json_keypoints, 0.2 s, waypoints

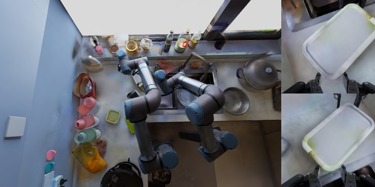R 640 168 50, 19 24 -95, 79 -61 0, 47. L 791 285 47, -13 -16 -98, -79 61 0, 48. Camera 238 345 1339, 24 -7 -97, -28 -96 0
{"right": {"points": [616.7, 138.8, 164.1, 612.9, 188.6, 49.9, 666.3, 147.7, 50.1]}, "left": {"points": [806.1, 304.3, 164.8, 763.6, 305.8, 47.5, 817.9, 264.4, 47.2]}}

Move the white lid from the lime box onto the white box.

{"right": {"points": [620.1, 143.7, 168.4, 616.3, 193.8, 54.2, 670.2, 152.6, 54.5]}, "left": {"points": [803.2, 300.1, 168.7, 761.0, 301.6, 51.3, 815.5, 260.0, 51.2]}}
